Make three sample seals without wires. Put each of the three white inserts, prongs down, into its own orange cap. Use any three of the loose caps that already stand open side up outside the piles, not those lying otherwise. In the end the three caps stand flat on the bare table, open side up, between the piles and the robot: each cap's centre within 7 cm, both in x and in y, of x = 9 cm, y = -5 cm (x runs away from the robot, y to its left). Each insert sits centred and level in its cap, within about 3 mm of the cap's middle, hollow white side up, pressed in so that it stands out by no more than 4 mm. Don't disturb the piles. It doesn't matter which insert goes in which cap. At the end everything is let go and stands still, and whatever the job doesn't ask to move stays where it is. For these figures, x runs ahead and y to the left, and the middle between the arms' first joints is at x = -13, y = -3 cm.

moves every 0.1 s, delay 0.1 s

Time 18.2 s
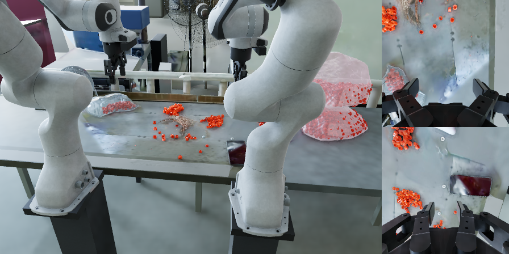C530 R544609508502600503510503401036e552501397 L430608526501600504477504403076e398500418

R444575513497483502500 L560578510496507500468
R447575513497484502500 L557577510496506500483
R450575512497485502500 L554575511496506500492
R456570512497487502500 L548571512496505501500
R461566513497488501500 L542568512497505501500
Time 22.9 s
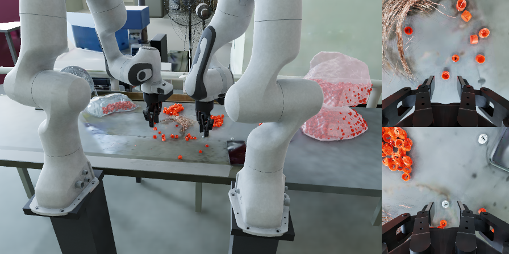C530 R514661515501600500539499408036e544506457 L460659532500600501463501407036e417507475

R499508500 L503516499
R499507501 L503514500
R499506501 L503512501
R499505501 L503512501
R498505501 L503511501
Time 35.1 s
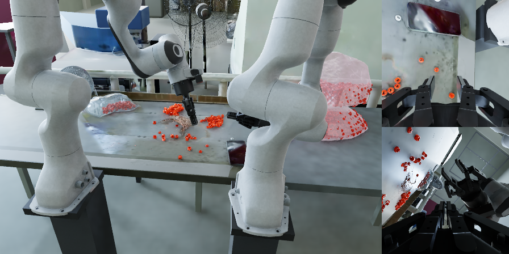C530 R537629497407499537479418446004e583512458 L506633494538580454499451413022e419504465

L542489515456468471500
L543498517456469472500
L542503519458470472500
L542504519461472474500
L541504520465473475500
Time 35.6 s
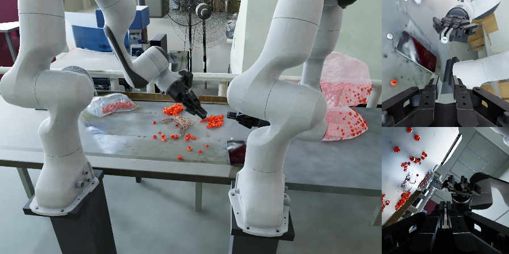C530 R537629497407499537479418446004e583512458 L514629496573540444507415448021e416509479

L541503518471476478500
L541502516476478481500
L537501513484483485500
L533501512489487489500
L526501512495491492500
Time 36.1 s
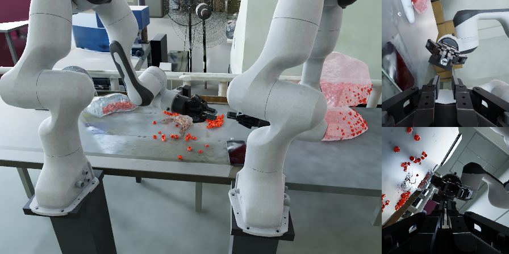C530 R537629497407499537479418446004e583512458 L524629496590507456498402481021e415521495

L521501513498493494500
L516502514500494495500
L513503514500494495500
L512504513500494496500
L512504512500494496500
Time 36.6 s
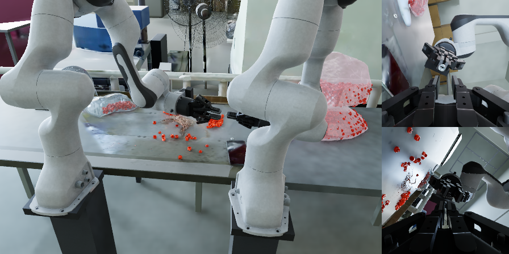C530 R537629497407499537479418446004e583512458 L528628496591503458496401484021e416524497

L512504512500494496500
L510505509500495496500
L507505506500497497500
L504505503
L502502501
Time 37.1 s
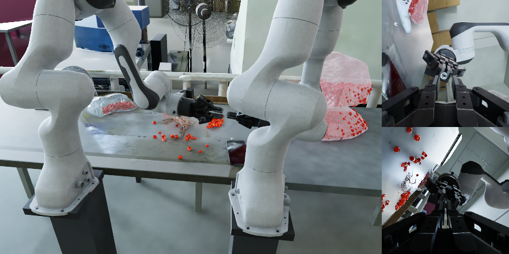C530 R537629497407499537479418446004e583512458 L530629499593500462494401485021e416526499

hold
L499498500
L499497499
L499497499
L498498499
L498498499
L498498499
L498498499
L498498499
L498498499
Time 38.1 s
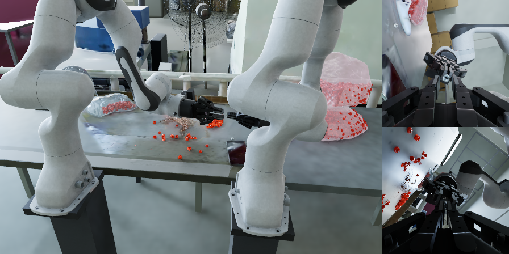C530 R537629497407499537479418446004e583512458 L531630500593499463493401485021e416528501

L498499498
L498500498
L498501497
L498501497
L498501498
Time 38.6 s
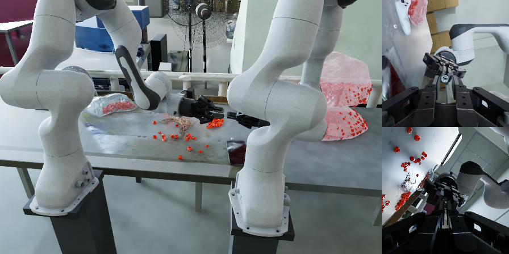C530 R537629497407499537479418446004e583512458 L531629500593499463493402484021e416527500

hold
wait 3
R498500501
R497500501
R496500502
R495500503
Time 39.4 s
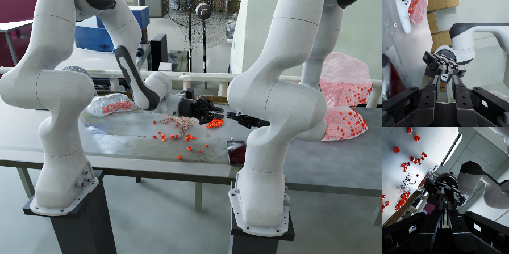C530 R537629497407499537479418446004e583512458 L530629499593500463493401484021e416527500

R496500503
R496500503
R497500503
R498500503
R498500504
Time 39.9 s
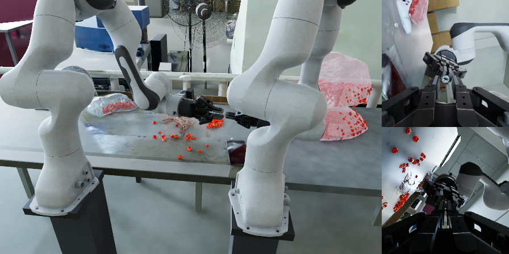C530 R536629497407499536480418446004e582512458 L530629500593500463493401484021e416527500

R498500504
R498500504
R498500502
hold
hold
hold
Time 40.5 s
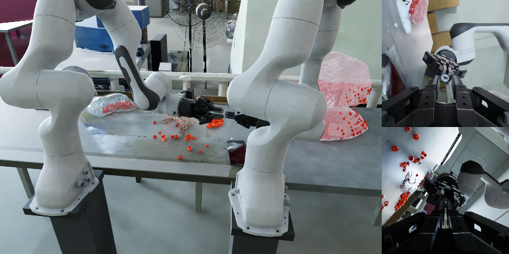C530 R535629498407499537479418447004e582512458 L530629500593500463493401484021e416527500

hold
hold
R500500501
R499500501
R498500501
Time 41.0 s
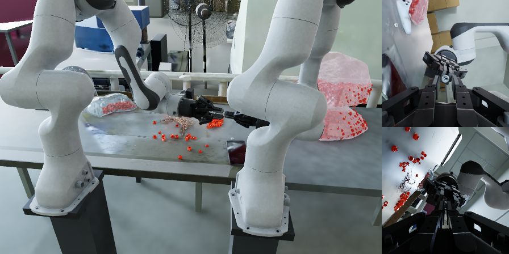C530 R535629498407499537479418446004e582512458 L530629500593500463493401484021e416527500

R497500501
R496500501
R496500501
R496500501
R496500501
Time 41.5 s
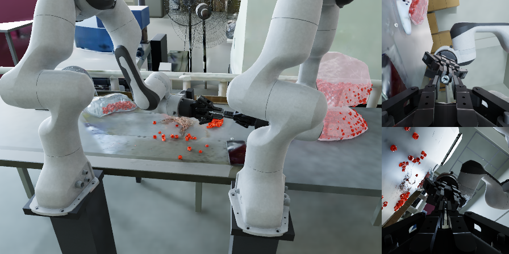C530 R534629498407499537479418447004e581512458 L530629500593500463493401484021e416527500

R496500502
R496500502
R496500501
R497500501
R497500500 L501500499500500500479
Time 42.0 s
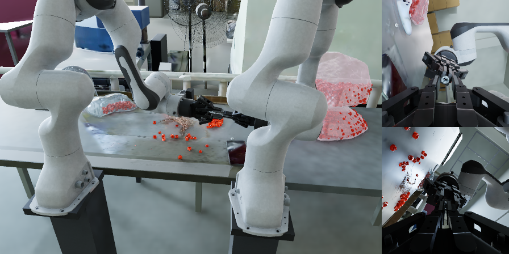C530 R534629499407500537479418447004e581511459 L530629500593500463494401484021e416526500

R497500500 L501500499500500500479
R497500500 L501500499500500500480
R497500500 L502499498500501500492
R497500500 L502499498500501500491
R497500500 L502499498500501500491
R497500500 L502498498
R497500500 L502498498
R497500499 L502498498
R498500499 L502498498
R498500499 L502498497
R498500499 L502498497
R498500499 L502498497
R498500499 L502498497
R498500499 L502498497
R498500499 L502498497
R498500499 L502498497
R498500499 L502498497
R498500499 L502498497
R498500499 L502498497
R498500499500500500532 L502498497
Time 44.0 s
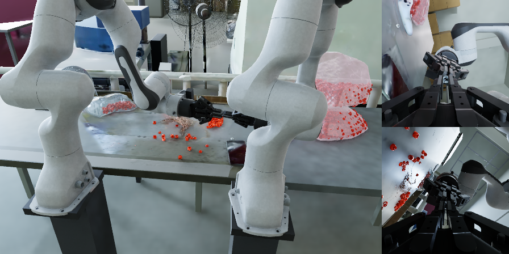C530 R533629499407500538479418447004e581511459 L530630500593500463494401484009e416526500

R498500499500500500532 L502498497
R498500499500500500532 L502498497
R496497498501499501518 L502500498
R496496497501499501506
R498497498 L499502502
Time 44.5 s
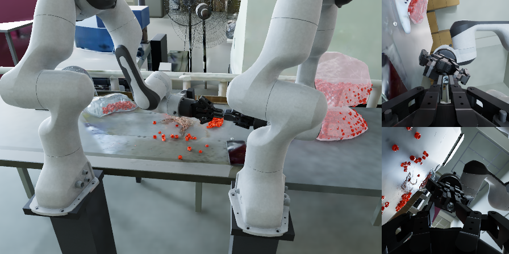C530 R533630499407501538478418447036e580511459 L531629499592500462494401484009e417526499

R500497498 L499501503
R501498499 L499501503
R501498499 L499501503
R501498499 L499501503
R501498499 L499501503
R501498499 L499501503
R505499498
R509499497
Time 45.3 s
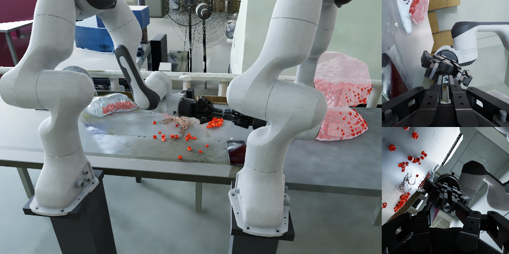C530 R532629499407500537478418447036e580511458 L530629499593501462494401484009e416526499

R516500493 L497500500
R523500490501499500500 L494500501
R527500489504495498500 L486500501505504502491
R530501491506493496500 L478501502509507504491
R525502497510488493500 L471501501517513508491
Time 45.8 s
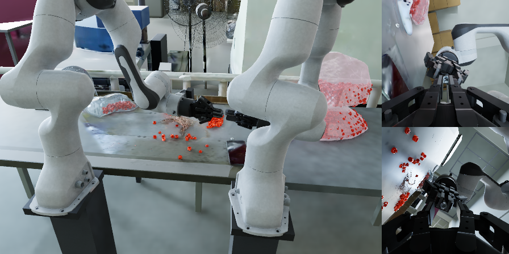C530 R536629496407500536479419445036e581511457 L529630500592502462495402483009e416525499

R520503502514484491500 L468500499522517512491
R513504506518478488500 L469499495529521516491
R509504508521473486500 L471498491533524519491
R505505510525468483500 L471499487538528521491
R503507511528464481500 L470501483542530523491
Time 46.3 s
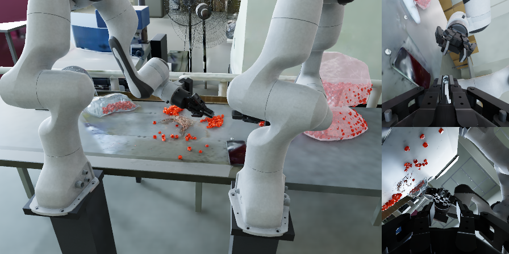C530 R541628496402506517484434427036e581510456 L520631501580529447502411454009e416517490

R504509512531461478500 L468506482544532524491
R505510513533459476500 L464512481546533525491
R507510515536458475500 L461520481545533525491
R508510516538457474500 L460526482544532525491
R509509517539456474500 L460532484541530523491
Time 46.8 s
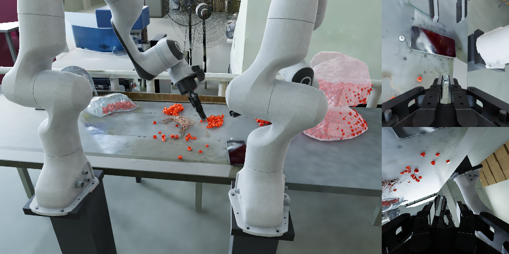C530 R540629498408532477513470406036e572507455 L512634497541578453496450413008e421506470

R510508518540455473500 L461536486538529521491
R510509518540455474500 L463538488533525519491
R510510519540456474500 L466540490529522517491
R510516517539457476500 L470538493522518513491
R510521515537459477500 L475538494516514510491
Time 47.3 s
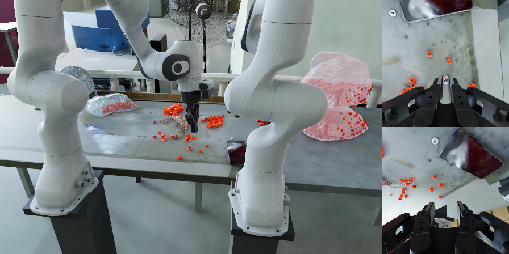C530 R542632505449576461565505424036e559501445 L503646494507599492470494405008e425504462

R509527512535461478500 L481536495509510507491
R509531512533463479500 L486536497504506505491
R508534512529466482500 L489532497501504504491
R507536512526469484500 L490529498500502503491
R506536512522474486500 L492524498499502503491
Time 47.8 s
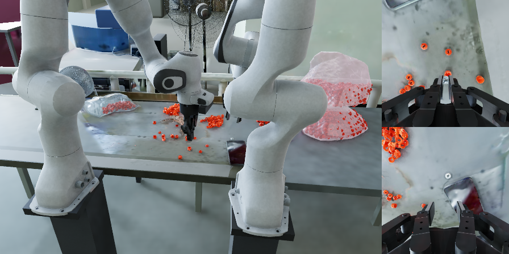C530 R543642508483596479591507460036e553499437 L500654493502600500464501407008e428506463

R504536512520477488500 L493519498
R501536512515482492500 L494515498
R498537512511487495500 L494513499
R496534511506493498500 L495512499
R495531512503497500500 L495512499
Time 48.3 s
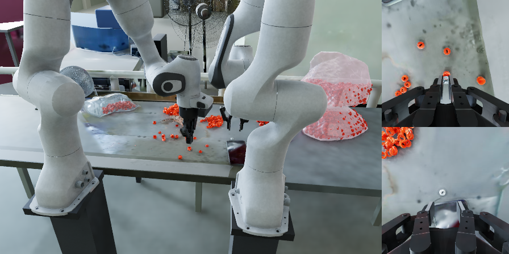C530 R546653509500600498599499487036e552499441 L499656493502600500464500407008e430507465

R497524512 L496511499
R497518513 L498508499
R497512515 L500505500
R496508516
R496506516 L501499501
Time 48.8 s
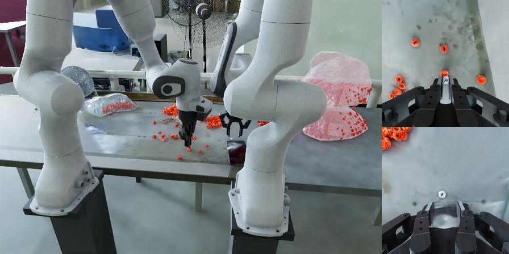C530 R546658508500600498599499489036e554502448 L498660492499600499462499407008e432508466

R496506515 L500497501
R497506515 L500497500
R497507512 L499498500
R498506508 L499498500
R499505504 L499498500
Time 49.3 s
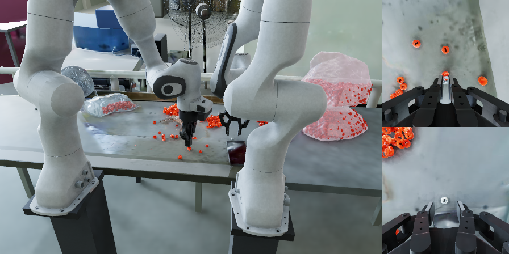C530 R545659511500600500599500489036e554502450 L498660493500600499462499407008e432509467

R499502502 L499498500
L499498500
R500497499 L499498500
R501497499 L499498500
R501497498 L499498500
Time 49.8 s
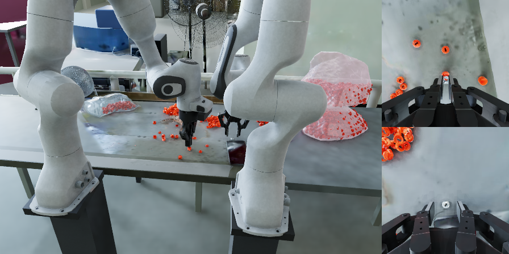C530 R545661512500600499599500488036e555504453 L498660493500600499462499407008e432508467

R501497498 L499498500
R501497498 L499498500
R501497498 L499498500
R501497498 L499498500
R501497498 L499498500
R501497498 L498498500
R501498498 L498499499
R500499497 L498499499
R500499498 L498500498
L497500498
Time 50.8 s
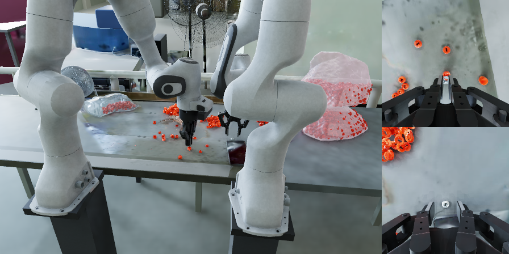C530 R545660512500600500599500488036e554503452 L499659493500600500462500407008e432508467

L497500498
L498500498
L498500499
hold
L500500499
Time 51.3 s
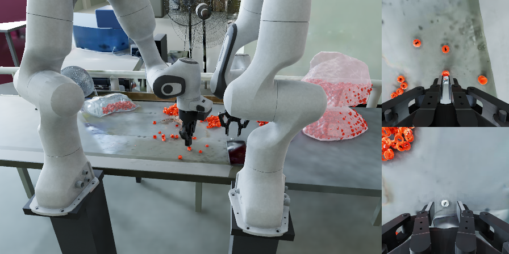C530 R545660512500600500599500488036e554503452 L498659492500600499462499407008e432508466

L501501499
L502501499
L502501499
L502501499
L502501499
L502501499
L502501499
L502501499
L502501499
L502501500
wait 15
L500502500
L500502500
L500502500
L500503500
L500504501
L500503501
L501503501
hold
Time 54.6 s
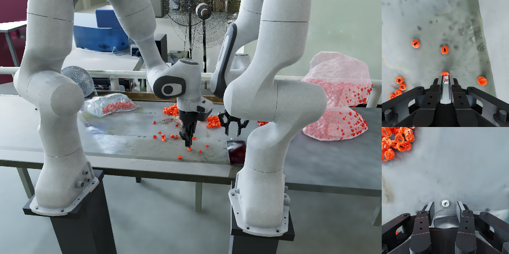C530 R545660512500600500599500488036e554503452 L498660492499600499462499407008e432509467

hold
hold
hold
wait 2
L501501500
L501502500
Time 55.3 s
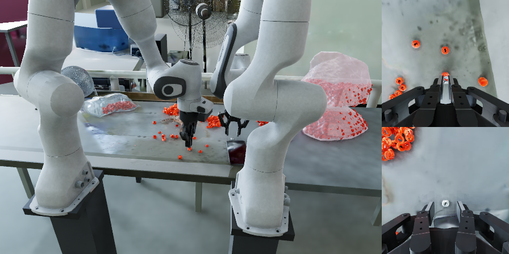C530 R545660512500600500599500488036e554503452 L499660492499600499462499407008e433509467

L501503500
L500503499
L500504499
L500503500
hold
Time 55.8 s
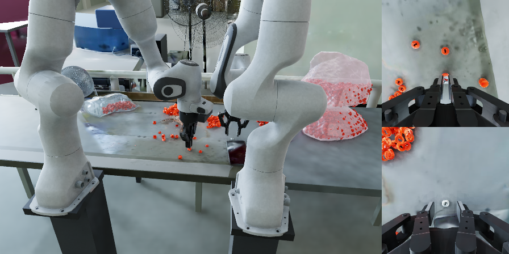C530 R545660512500600500599500488036e554503452 L499661492499600500462499407008e433509467

hold
hold
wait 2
L500500500500500499516
L500500500500500499516
L499500500500500500516
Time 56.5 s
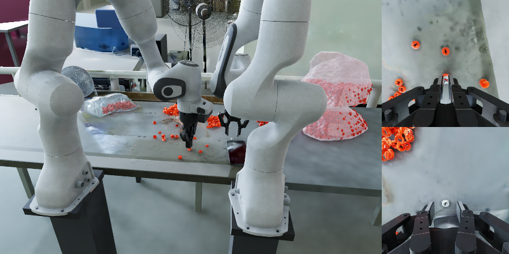C530 R545660512500600500599500488036e554503452 L499661492500600500462500407013e433510468

L498500499500500500506
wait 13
L500498501
L500497501
L500496501
L500495501
L500495501
L500495501
L500495501500499500476
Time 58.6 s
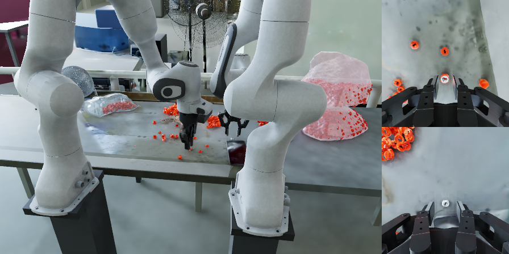C530 R545660512500600500599500488036e554503452 L499662492500600499462499407024e433510468

L500495501500499500476
L500495501500499500477
L500495501500499500493
L499496500
L499498499
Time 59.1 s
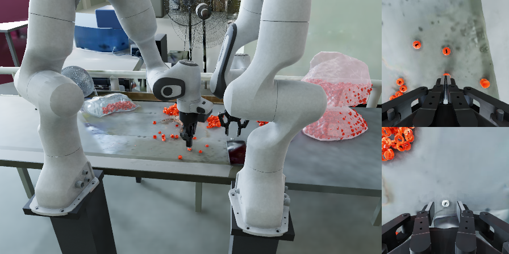C530 R545660512500600500599500488036e554503452 L499661493501600500463500407001e433509468

L498499497
L498500497
L499500497
L499500498
hold
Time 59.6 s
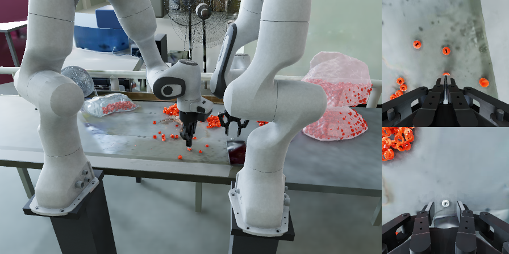C530 R545660512500600500599500488036e554503452 L499660492500600500463500407001e432509467

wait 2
L500501500
L500502500
L500504500
L500505500
L501506501
L501507501
L502507501
L502508501
L502508502
L503507502
L503507502
L503507502
L503507502
L503507501
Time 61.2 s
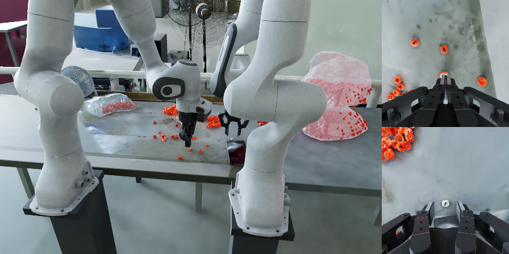C530 R545660512500600500599500488036e554503452 L498661492500600499464499407001e432509467

L503507500
L503505500
L503503500
L503501501
L503501501
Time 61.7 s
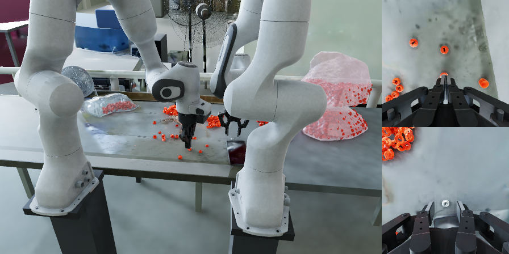C530 R545660512500600500599500488036e554503452 L498662492500600500463500407001e433510468

L503498501
L503496501
L502489501
L502483501
L501480500
L499477500
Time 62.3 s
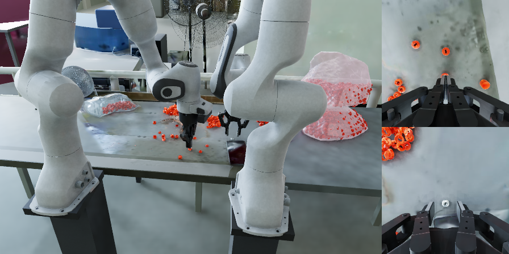C530 R545660512500600500599500488036e554503452 L499662492501600500463500407001e433510468

L490478512
L481480525
L466483547500500501535
L455485564500501501535
L456489561499501500534
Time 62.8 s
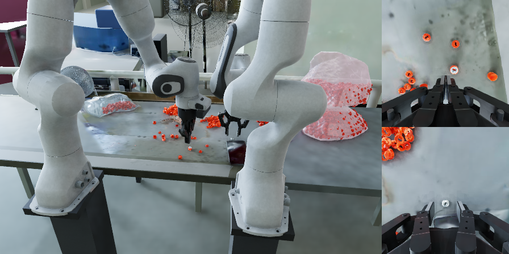C530 R545660512500600500599500488036e554503452 L495659502501600501464501407014e430509469

L462492552499501500521
L477495529499501500509
L491498511
L500499500
L502500497498502500500
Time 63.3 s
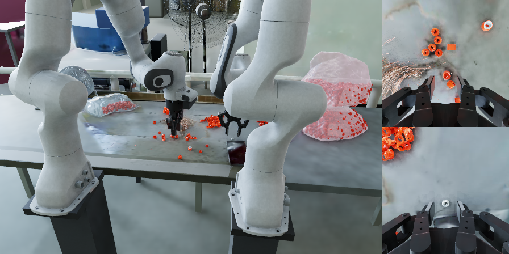C530 R545660512500600500599500488036e554503452 L485659516500600501465501406036e426509473

L502499498
L502498499
L502497500
L502497500
L502497500
L501497500
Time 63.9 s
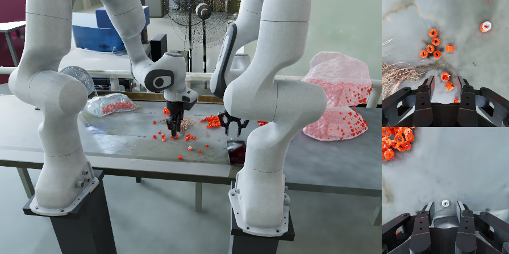C530 R545660512500600500599500488036e554503452 L485660515500600501464501407036e426509473

L501497499
L500498499
L500498498
L499498499
L499499499
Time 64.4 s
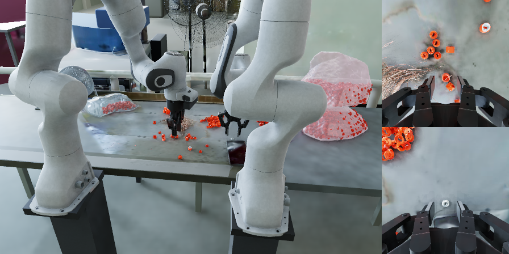C530 R545660512500600500599500488036e554503452 L486660515500600500463500407036e426509473

L498499500
L498499501
L498499501
L498499501
L498499501
L498499501
L499499500
L499499500
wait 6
R500502499 L500500499
R500503499 L500502499
R500505499 L502504499
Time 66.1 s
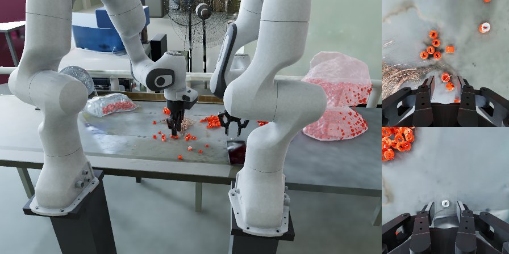C530 R545660512500600500599500488036e554503452 L485660515500600499463500407036e426509473

R500507499 L503507498
R500507499 L504509498
R501508499 L505512498
R501507500 L505513498
R502506501 L505515498
